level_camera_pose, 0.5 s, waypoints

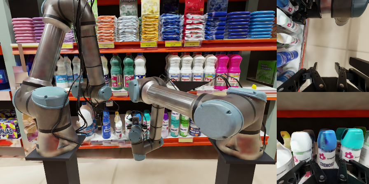R -15 556 1134, 5 25 97, 100 0 -5, 62. L -249 469 934, 2 100 -1, 9 -1 -100, 61. Camera 866, 0 25 97, 100 2 0
R496639534505525597600500495062 L438617484502600499509499400061

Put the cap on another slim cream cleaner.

R499597513494516599600503506061 L438617483502600499509499400061
